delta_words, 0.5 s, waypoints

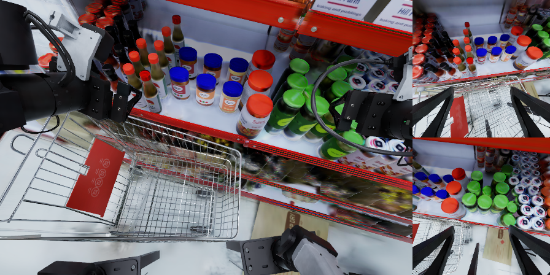R 316 294 224, 6 71 70, 100 1 -9, 93. L -164 302 267, 31 63 71, 92 0 -39, 97. Camera 583, 5 88 46, 100 -6 0

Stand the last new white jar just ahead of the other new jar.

done
